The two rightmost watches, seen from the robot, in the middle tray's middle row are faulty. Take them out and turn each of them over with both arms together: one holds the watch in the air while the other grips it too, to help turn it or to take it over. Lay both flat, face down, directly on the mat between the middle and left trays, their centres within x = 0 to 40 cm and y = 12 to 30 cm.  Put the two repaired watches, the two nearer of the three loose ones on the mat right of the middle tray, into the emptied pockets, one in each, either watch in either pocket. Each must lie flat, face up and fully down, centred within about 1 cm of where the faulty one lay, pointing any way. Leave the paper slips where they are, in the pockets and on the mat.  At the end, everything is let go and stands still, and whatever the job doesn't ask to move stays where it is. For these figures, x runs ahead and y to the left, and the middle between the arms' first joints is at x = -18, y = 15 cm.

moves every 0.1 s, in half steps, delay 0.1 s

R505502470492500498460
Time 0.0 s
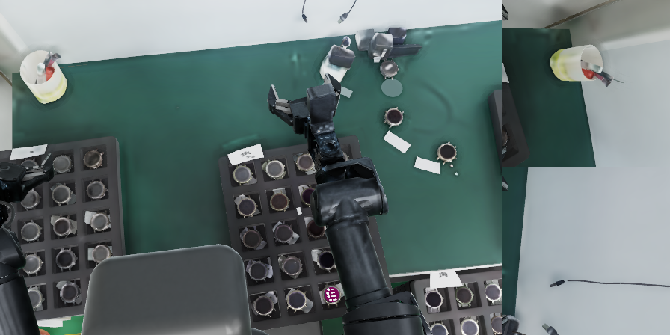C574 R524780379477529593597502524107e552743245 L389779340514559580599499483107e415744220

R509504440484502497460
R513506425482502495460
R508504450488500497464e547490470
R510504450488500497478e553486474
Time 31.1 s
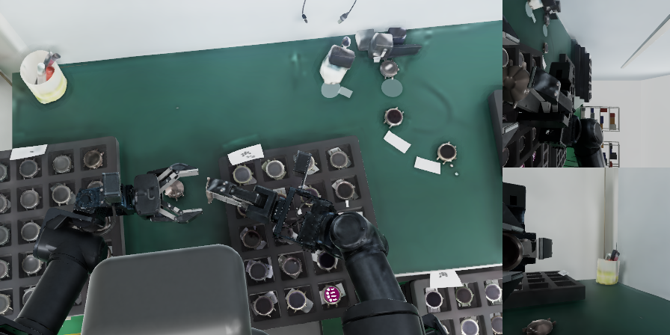C574 R479781319406503534503600500039e561741237 L478779317599500511511499401074e407742238

R486494503e508498510 L510500502
R494496498 L504498502
R498494500
R498494500
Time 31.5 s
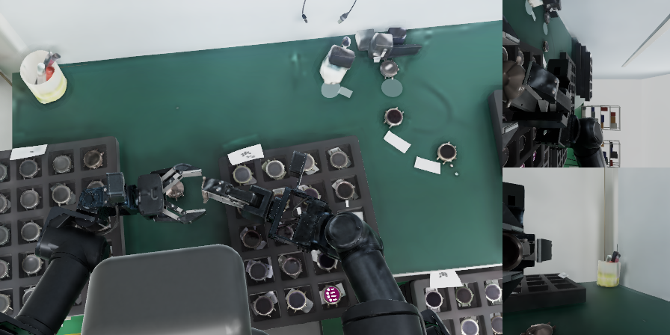C574 R477781319406501534501600499039e562741238 L479779317599500511511499401074e407742238

R498494500
R498494500
R498494500
R498496500
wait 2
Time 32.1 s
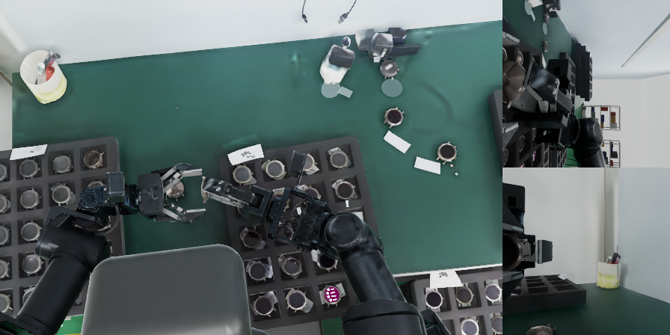C574 R477780319406501534500600500039e562741238 L479779317599500511511500401074e406742239

hold
L500500500500500498460
L500500500500500498460
L500500500500500500467
L502500498500502500480
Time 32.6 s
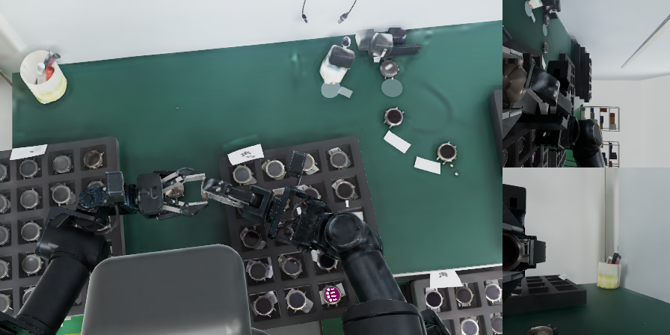C574 R477780319406500534500600500039e562741238 L479779317599500511511499401050e407742239

L502500498500502500480
L502500498500500498480
hold
hold
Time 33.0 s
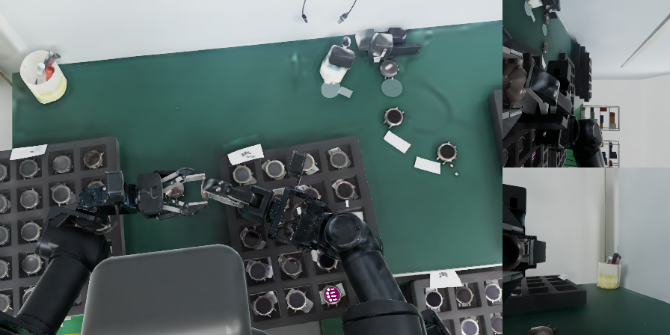C574 R477780319406500534500600500039e562741238 L479779317599500511511499401050e407742239

hold
hold
R500500502500500500517
R500500502500500500517
R500500500500500500512
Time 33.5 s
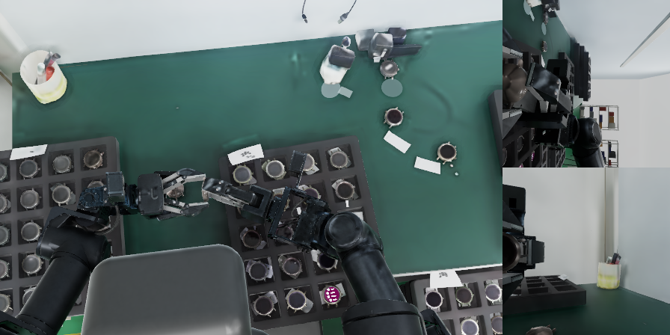C574 R477780319406500534500600500047e562741238 L480779317599499511511499401050e407742239

L496500504
L496500504
L496500504
hold
R530502497498502494500 L482502499500500508490
R560502497495506488500 L466506496499500516490
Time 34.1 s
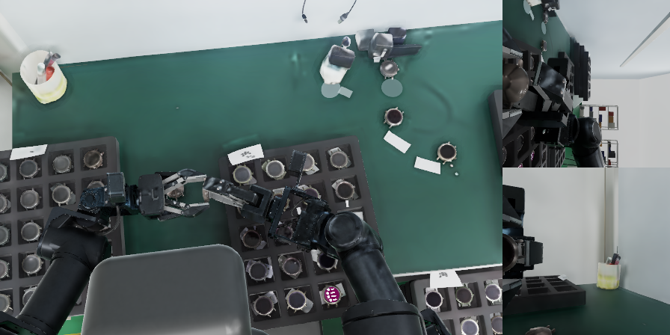C574 R478780319406501535501600499054e563741237 L479779317599500511511499401050e406742238

R568502497497506486500 L464506494499500516490
R568504499495506480500 L474508491499500520490
R572506505493510472500 L480510491497500528490
R556504505495508478500 L486506491497502522490
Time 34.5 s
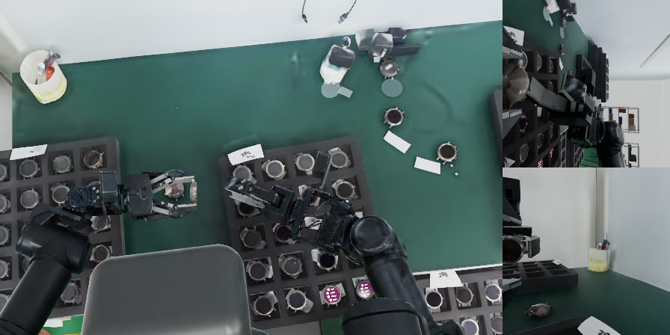C574 R491781319409514539514599495054e569738233 L473781316598515512512500401050e398740235

R554504510495508480500 L489506488497502520490
R563506519493510474500 L487512487497502526490
R555504520495508478500 L489506488499502520490
R551504524495508478500 L489508488497502520490
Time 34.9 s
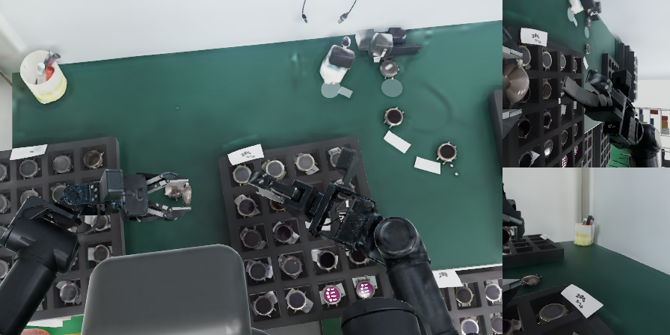C574 R503782322416531544530595489054e574735229 L470782315594531511511500401050e391737233

R559508529493512474500 L487516487495500528490
R549502528497510480500 L492510490499500522490
R547502528495508480500 L495508486499502520490
R558506533493510474500 L491516484495502526490
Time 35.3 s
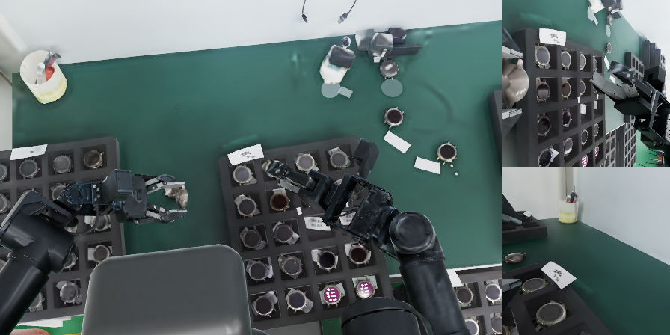C574 R513784327425547547543588481054e577734229 L467785314588547510512500401050e387735232

R550500534497508478500 L493510488497502520490
R547500532497508478500 L496510492499502520490
R558504535493510474500 L492516490497500528490
R547498532495508480500 L496508490499502522490
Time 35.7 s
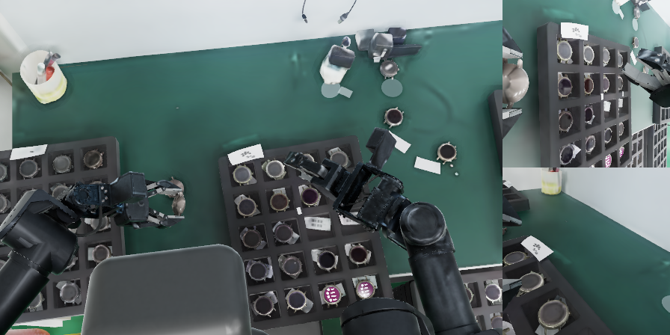C574 R524786332438562548557578473054e579733232 L465789311578562509512499401050e385733232

R548498534497508480500 L498508490499502520490
R558506537495510474500 L491516488497500526490
R547502532495508480500 L498510490499502520490
R547500532495508480500 L500510492497502520490
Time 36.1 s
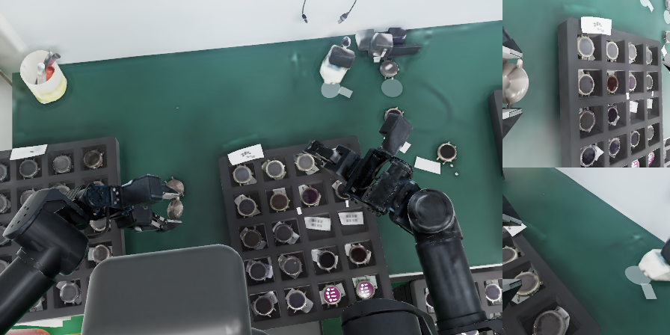C574 R534788338452573549567566466054e581732236 L463792310566575508512500401050e384733235

R558504537493512472500 L494516490497502526490
R545500532497508478500 L502510492499502520490
R543500532497506480500 L502512492497502520490
R560508535493510474500 L498516492497502526490
